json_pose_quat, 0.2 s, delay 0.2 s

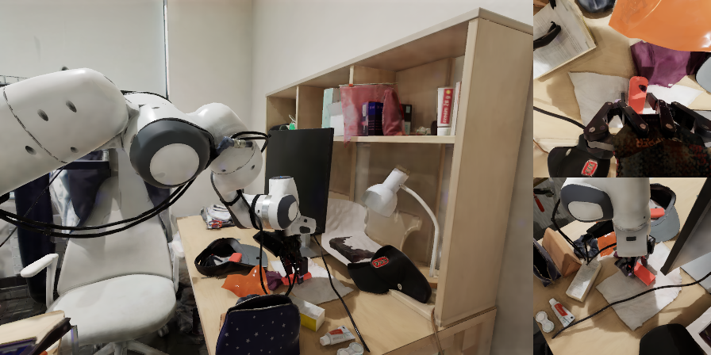R 756 133 19, 19 -1 -98, 6 100 0, 55. Camera 226 -487 469, 55 83 -14, 84 -55 2
{"arm": {"position": [0.756, 0.133, 0.019], "rotation": [0.097, 0.031, 0.995, -0.003], "gripper": 0.055}}

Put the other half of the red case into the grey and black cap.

{"arm": {"position": [0.763, 0.133, 0.018], "rotation": [0.103, 0.029, 0.994, -0.004]}}
